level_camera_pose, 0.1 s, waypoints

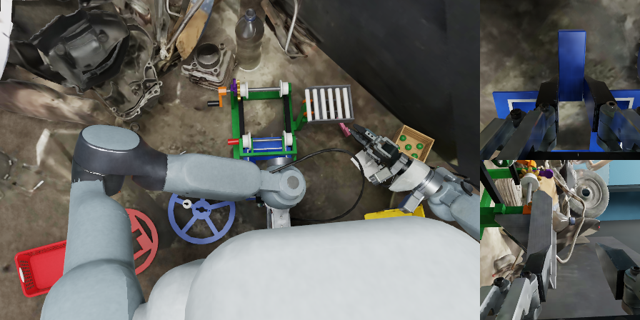R 299 963 295, -77 -2 64, -1 -100 -4, 43. L 86 1093 119, 0 100 -1, -100 0 -5, 20. Camera 1194, 0 98 22, 100 0 0
R575741324423498564499400496043 L521773280500600499400500495020

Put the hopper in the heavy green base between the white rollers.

R575741324423498564500400496044 L522773282500600500400500495001
